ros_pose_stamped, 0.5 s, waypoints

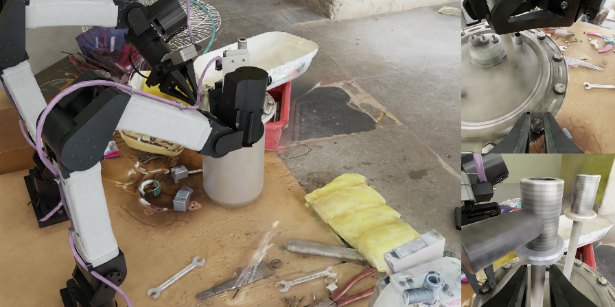R 358 29 298, 26 96 -5, 96 -26 4, 17. L 305 84 250, 32 -77 -55, -92 -38 0, 11. Camera -86 -905 859, 35 74 -58, 90 -44 0
right_pose: {position: {x: 0.3581, y: 0.0289, z: 0.2983}, orientation: {x: -0.567, y: -0.450, z: -0.556, w: 0.408}}
right_gripper: {position: 0.0171}
left_pose: {position: {x: 0.3050, y: 0.0836, z: 0.2504}, orientation: {x: 0.731, y: -0.489, z: 0.395, w: 0.265}}
left_gripper: {position: 0.0108}

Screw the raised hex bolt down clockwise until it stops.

right_pose: {position: {x: 0.3544, y: 0.0330, z: 0.2984}, orientation: {x: -0.559, y: -0.461, z: -0.553, w: 0.410}}
right_gripper: {position: 0.0000}
left_pose: {position: {x: 0.3070, y: 0.0814, z: 0.2637}, orientation: {x: 0.668, y: -0.555, z: 0.389, w: 0.308}}
left_gripper: {position: 0.0258}
